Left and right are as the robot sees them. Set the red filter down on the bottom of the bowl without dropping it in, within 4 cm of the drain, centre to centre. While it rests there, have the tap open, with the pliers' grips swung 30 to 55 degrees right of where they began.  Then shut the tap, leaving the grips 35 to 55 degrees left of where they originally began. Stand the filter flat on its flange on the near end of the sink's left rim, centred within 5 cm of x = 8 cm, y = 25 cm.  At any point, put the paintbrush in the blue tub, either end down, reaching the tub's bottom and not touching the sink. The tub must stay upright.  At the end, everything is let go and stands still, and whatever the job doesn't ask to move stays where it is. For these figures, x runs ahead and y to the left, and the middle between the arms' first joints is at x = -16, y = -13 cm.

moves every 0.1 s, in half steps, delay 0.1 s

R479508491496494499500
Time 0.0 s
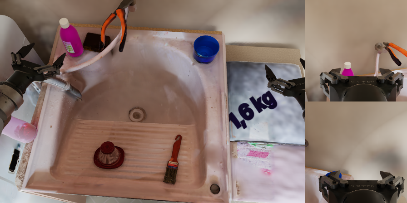C566 R589672356483527595598499518102e613682200 L423673368533523591594499466102e378681214

R457516483491488496500
R417530466483480494495e549442492
R391540454477472493495e562424499
R378548447476468489493
R376548447475468491495
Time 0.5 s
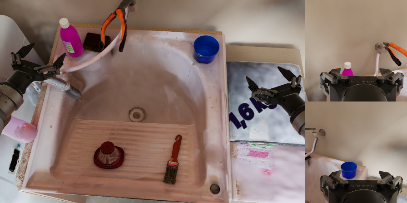C566 R572679349470540587594498533098e621672201 L423673368533523591594499466102e378681214

R374544446475468491494e560416552
R378542449476468489500e568392572
R380546448474466488494
R381546446476466489495
R384546449476468489493
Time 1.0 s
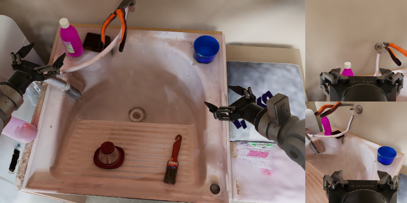C566 R541691336452560564581503559089e633653217 L423673368533523591594499466102e378681214

R379546445474468488495
R373552442472464488494e493408664
R362558436470460485500e472406686
R357562433469458483494e446406703
R361564433469458481500e421410706
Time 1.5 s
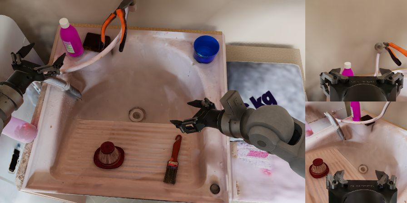C566 R512700323442573536564514575081e631639247 L423673368533523591594499466102e378681214

R375558445473462482494e399428683
R387552455477466485500
R389546456478468489494
R391544456477470491500
R419536468483478492500e388464582
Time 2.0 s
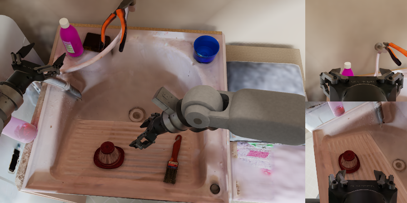C566 R479713308445583498539528587073e607625287 L423673368533523591594499466102e378681214

R446528484489486494500e413468553
R478516497495494495500
R493506503
hold
hold
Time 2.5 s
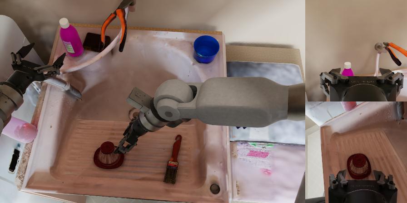C566 R469717305448585487533533588071e591620298 L423673368533523591594499466102e378681214

hold
R488514499
R473526500
R456542497e439500528
R446554497496500499500e424498531
R462550496
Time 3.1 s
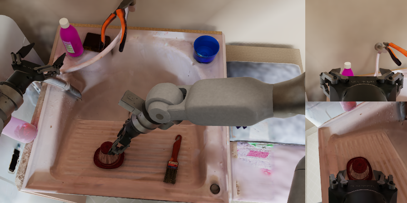C566 R463723304448585487533534588071e584621301 L423673368533523591594499466102e378681214

R476538499
R490522498500500500460e478496508
R496508499500500500460e485486505
R502500500500500500460
R500500500500500500460
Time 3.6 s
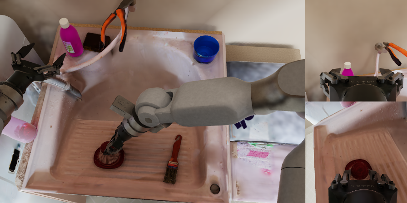C566 R458730304449585486533534588048e575622305 L423673368533523591594499466102e378681214

R498500500500500500460
R498500500500500500460
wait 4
R500480508
R503458517
R516468561512498503490
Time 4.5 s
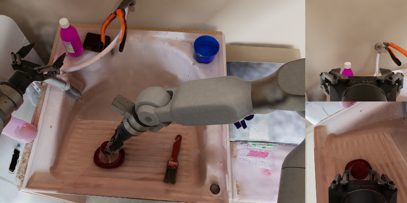C566 R458728305450585486533534588048e575620305 L423673368533523591594499466102e378681214

R530492597520494502490e503462497
R544520618522496501490e498474498
R548532627527494500490
R548540621527494500490
R548540621525496499490
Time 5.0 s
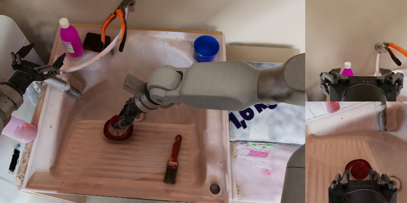C566 R466729330448586499527517595048e576616304 L423673368533523591594499466102e378681214

R547546616525496499490
R545550616525496499490e508556500
R541574597518496500490e504582499
R531590584516498503490
R522614548510500500490
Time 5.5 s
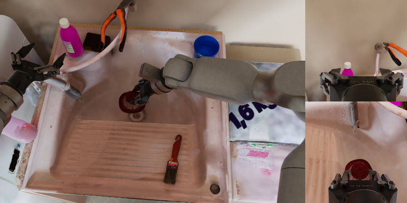C566 R477742358448584515521496598048e576627304 L423673368533523591594499466102e378681214

R511630517
R505622497e477610485
R505604497e484602478
R500568500
R500546502
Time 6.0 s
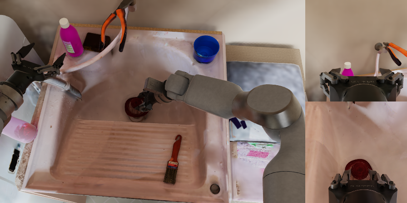C566 R479770361448584517521493598048e570649302 L423673368533523591594499466102e378681214

R498520502500500500522
R500508500500500500522e501514494
R500504498500500500520e505510495
R501502496498502502506
R504502499
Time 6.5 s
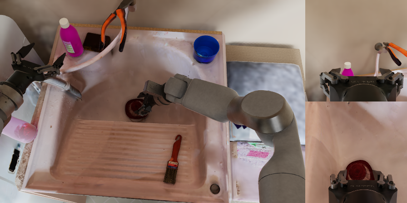C566 R478774362448583518521492598068e568654301 L423673368533523591594499466102e378681214

R504502499
R502502498
hold
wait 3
R511480496
R522460492
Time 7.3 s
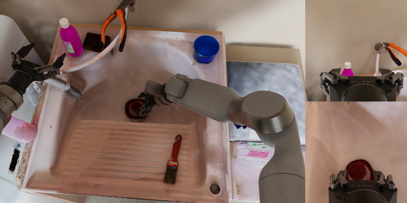C566 R479773361448583517521493597069e570653301 L423673368533523591594499466102e378681214

R537426491498510498500
R543404481497520497500
R535406471493530496494e591462475
R526422467489538496494e575480473
R514430462488540497492
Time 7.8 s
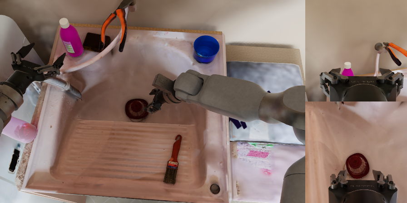C566 R490756358456587523540496592066e586643298 L423673368533523591594499466102e378681214

R520430465491538496495
R522432464491538496494
R521436461489540496500e529468490
R521446451489540496494e519460498
R527450453491538492500
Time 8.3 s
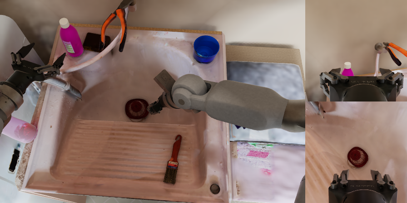C566 R497741349470591528573503569056e597639293 L423673368533523591594499466102e378681214

R525462440489538494495
R520462437491538494500
R521470429491540494500e503466505
R519474422491540494500e499470506
R524482417490538492500
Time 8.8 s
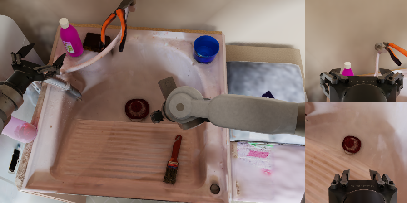C566 R505732334487596527594503535051e600634292 L423673368533523591594499466102e378681214

R519486410489538494500
R519484410489538494495
R518486408487538495495
R516486414489538496495
R518486416489538494500
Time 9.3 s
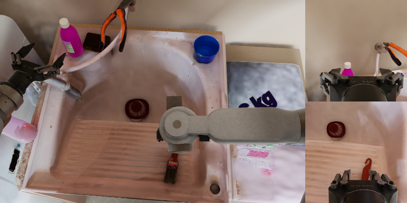C566 R512729312503598518600498497047e600634292 L423673368533523591594499466102e378681214

R512490435491528496500
R506492454495518497500e490484508
R503496476498508498500e492480509
R501498494
hold
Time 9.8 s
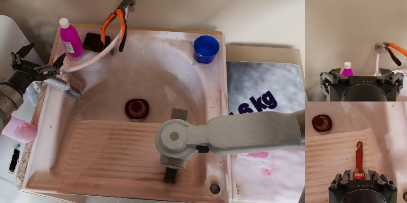C566 R515727300508599512598494479045e599634293 L423673368533523591594499466102e378681214

hold
hold
R503518507
R504536511
R509564514
R513582517
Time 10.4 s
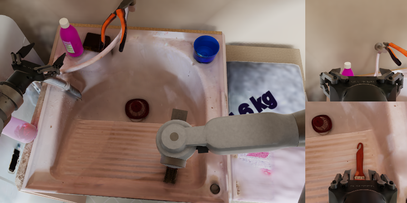C566 R515731302508599513598495479045e598635293 L423673368533523591594499466102e378681214

R512572511
R509552504
R502526502498502500460
R502510498498502500460
R498502498500500500467
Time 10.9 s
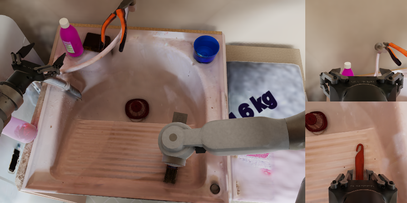C566 R517744305509599512597494478028e598641292 L423673368533523591594499466102e378681214

R498500498500500500477
R498500498500500500477
R498500498498500500477
hold
hold
hold
